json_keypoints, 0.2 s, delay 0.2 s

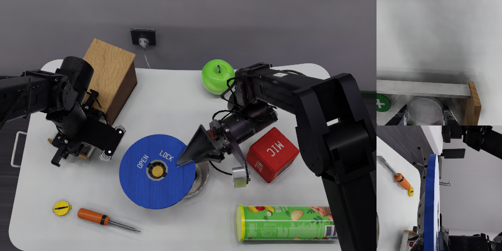R 289 -6 126, -51 85 -15, -4 14 99, 8. L 378 213 27, 7 -2 -100, -91 41 -7, 29. Camera 7 0 865, 43 -2 -90, 0 -100 2
{"right": {"points": [350.6, -107.3, 143.8, 289.8, -7.7, 112.4, 288.5, -3.7, 140.5]}, "left": {"points": [369.1, 215.5, 146.5, 355.2, 223.2, 25.0, 399.9, 203.0, 28.6]}}

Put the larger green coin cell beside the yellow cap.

{"right": {"points": [350.6, -107.4, 143.7, 289.6, -7.2, 116.4, 288.7, -4.4, 136.2]}, "left": {"points": [360.9, 219.7, 183.0, 349.4, 226.0, 62.1, 385.3, 210.7, 64.2]}}
